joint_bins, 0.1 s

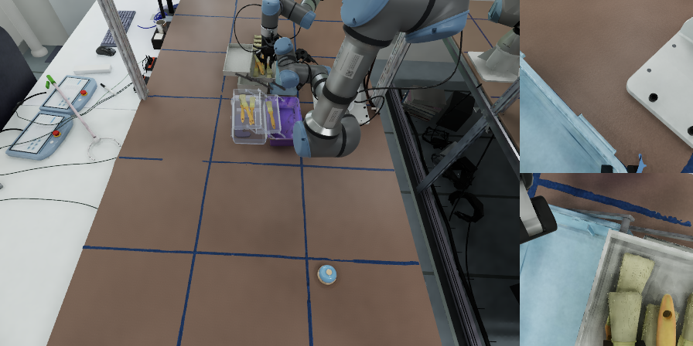R joints 27 -62 108 -95 107 -36, 359 -155 97, 0 0 -100, 96 26 0, 21. L joints -17 -133 -88 -111 -121 51, 208 -54 56, -32 -30 -90, -69 72 0, 16. Camera 380 1118 1009, 0 -56 -83, -100 -3 2

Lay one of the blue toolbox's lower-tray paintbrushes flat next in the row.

129 128 132 123 129 127 0 128 128 128 128 128 128 0
